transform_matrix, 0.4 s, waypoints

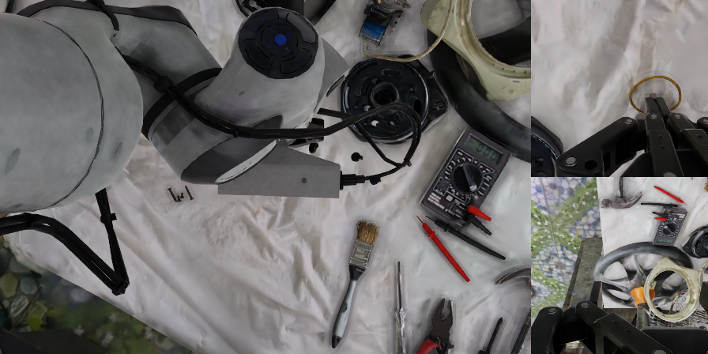R 345 -333 386, 44 0 -90, -1 100 0, 88. L 453 47 20, 0 -1 -100, -42 91 0, 4. Camera 250 -46 886, 18 9 -98, 46 -89 0
right matrix: -0.896 -0.005 0.444 0.345 -0.005 1.000 0.001 -0.333 -0.444 -0.002 -0.896 0.386; gripper: 0.088
left matrix: -0.906 -0.422 -0.003 0.453 -0.422 0.906 -0.006 0.047 0.005 -0.004 -1.000 0.020; gripper: 0.004

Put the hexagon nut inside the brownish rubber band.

left matrix: -0.907 -0.421 -0.007 0.453 -0.421 0.907 -0.004 0.047 0.008 0.000 -1.000 0.020; gripper: 0.020
